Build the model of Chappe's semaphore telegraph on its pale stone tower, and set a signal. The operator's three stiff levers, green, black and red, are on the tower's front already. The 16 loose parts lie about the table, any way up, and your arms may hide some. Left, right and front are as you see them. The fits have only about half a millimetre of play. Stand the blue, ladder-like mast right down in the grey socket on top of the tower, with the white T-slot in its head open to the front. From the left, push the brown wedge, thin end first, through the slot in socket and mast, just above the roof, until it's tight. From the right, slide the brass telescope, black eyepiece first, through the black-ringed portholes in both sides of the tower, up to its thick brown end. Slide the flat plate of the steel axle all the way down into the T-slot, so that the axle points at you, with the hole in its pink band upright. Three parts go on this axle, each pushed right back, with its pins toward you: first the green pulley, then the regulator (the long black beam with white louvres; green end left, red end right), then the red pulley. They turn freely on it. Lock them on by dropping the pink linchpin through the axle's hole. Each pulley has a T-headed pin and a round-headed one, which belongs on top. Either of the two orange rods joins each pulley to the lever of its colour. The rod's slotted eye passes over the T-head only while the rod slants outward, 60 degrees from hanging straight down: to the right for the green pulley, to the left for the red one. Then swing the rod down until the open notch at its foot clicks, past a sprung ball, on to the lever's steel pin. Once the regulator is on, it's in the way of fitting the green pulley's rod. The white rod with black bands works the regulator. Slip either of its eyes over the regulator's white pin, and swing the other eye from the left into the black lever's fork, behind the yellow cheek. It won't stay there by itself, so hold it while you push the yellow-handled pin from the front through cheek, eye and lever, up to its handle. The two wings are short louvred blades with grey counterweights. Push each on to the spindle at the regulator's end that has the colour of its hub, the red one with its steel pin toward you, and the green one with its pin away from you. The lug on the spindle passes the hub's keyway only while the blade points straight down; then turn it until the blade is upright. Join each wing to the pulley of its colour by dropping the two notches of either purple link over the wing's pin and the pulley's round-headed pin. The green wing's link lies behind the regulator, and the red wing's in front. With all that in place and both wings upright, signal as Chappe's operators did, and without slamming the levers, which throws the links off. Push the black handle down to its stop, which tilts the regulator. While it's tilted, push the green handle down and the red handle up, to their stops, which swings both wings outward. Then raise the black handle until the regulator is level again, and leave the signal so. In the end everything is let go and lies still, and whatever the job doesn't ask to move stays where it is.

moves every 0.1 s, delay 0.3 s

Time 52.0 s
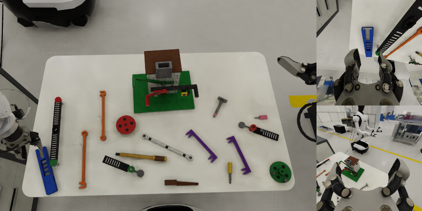C567 R575607331445502584584498555126e624663230 L390706293512597479590499544050e392615235

L499509500
L499509499
L499508499e504498506
L499508499e504498506
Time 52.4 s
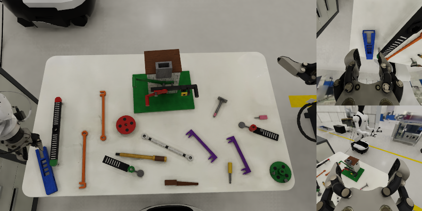C567 R575607331445502584584498555126e624663230 L389709293512597479590499544050e392616236

L497505500
L498502501
hold
hold
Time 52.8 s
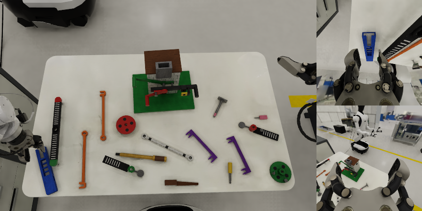C567 R575607331445502584584498555126e624663230 L389712292512597478590499544050e393616237

hold
L500510499
L501517498
L502522496
L501522497
L501518498
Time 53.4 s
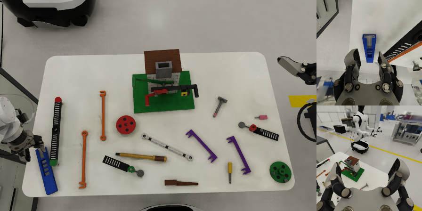C567 R575607331445502584584498555126e624663230 L389715292512597479590499544050e393617238

L500513499
L500506500500500500460
L500502500500500500460
L501500501500500500462
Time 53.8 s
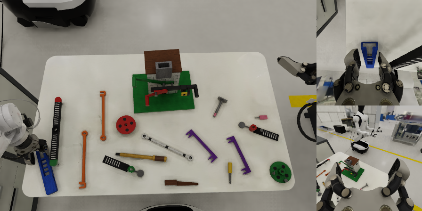C567 R575607331445502584584498555126e624663230 L389723291511597478590499544050e395621240

L501500501500500500463
L501500501500500500463
L500493500
L500487500
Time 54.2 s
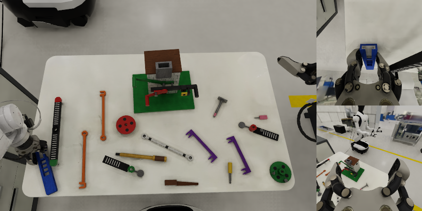C567 R575607331445502584584498555126e624663230 L389724291511597478590499544039e395621240

L500478501
L500474501
L500477501
L500483500
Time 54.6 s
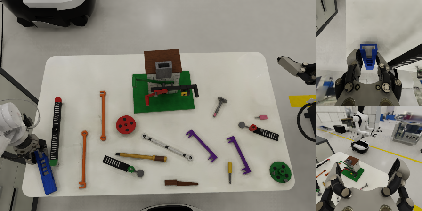C567 R575607331445502584584498555126e624663230 L389721291512597478590499544039e394620239

L500492499
L500497500
hold
hold
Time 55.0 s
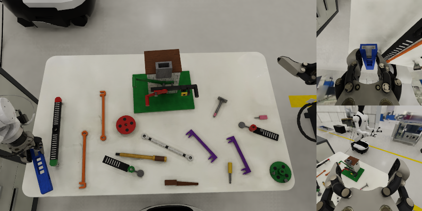C567 R575607331445502584584498555126e624663230 L389713291512597479590499544038e393616237

L502490499
L504481499
L514466499
L523457497
L533454500
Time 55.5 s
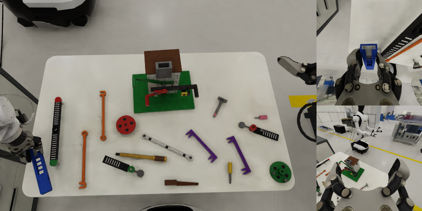C567 R575607331445502584584498555126e624663230 L390710291511597478590499544038e392615235

L536456502
L539458504
L541458505
L543460508e510474509
